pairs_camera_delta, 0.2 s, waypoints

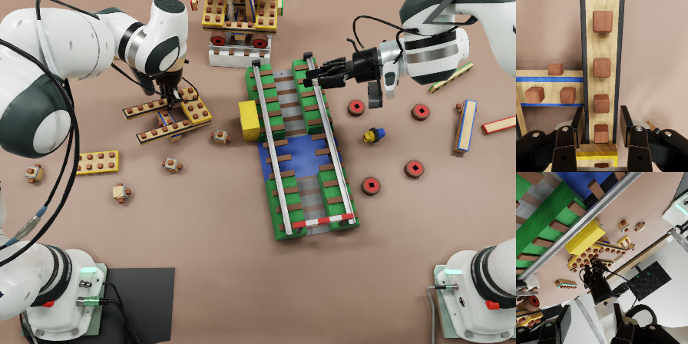R 128 -236 959, -93 13 35, -22 57 -79, 50. L -273 -213 1146, -22 46 86, -51 -80 30, 40. Camera 1035, -1 -35 -94

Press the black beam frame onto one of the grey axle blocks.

R: position x=+0 y=+0 z=+0 grip=+1 | L: position x=+8 y=-14 z=-38 rotation rx=-1.2 ry=+1.8 rz=+3.0 grip=+1
